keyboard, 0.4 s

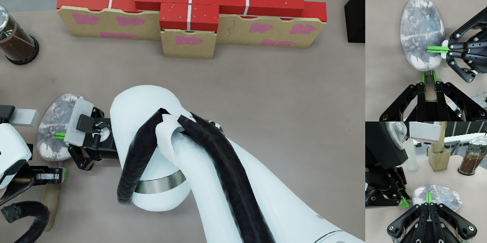R -256 607 135, -92 37 13, 15 2 99, 0. L -270 618 60, 20 97 12, 98 -19 -4, 23. Camera 650, -1 96 27, 100 1 0

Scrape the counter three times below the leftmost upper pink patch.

R> d1 f1 w22 L> d2 w22 x23
